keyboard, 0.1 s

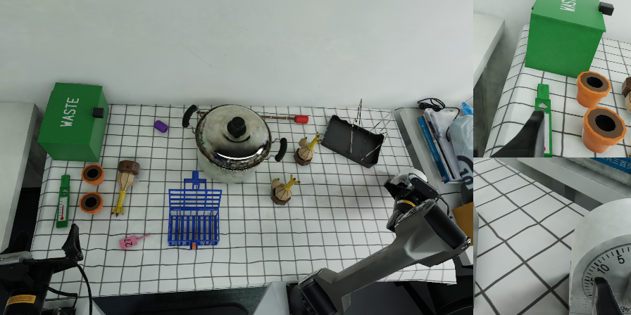R 690 806 361, 57 42 71, 78 0 -63, 33. L -296 702 149, -9 30 95, 98 -16 14, 100. Camera 864, 14 88 46, 99 -16 0

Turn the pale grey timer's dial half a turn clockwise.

R> x1
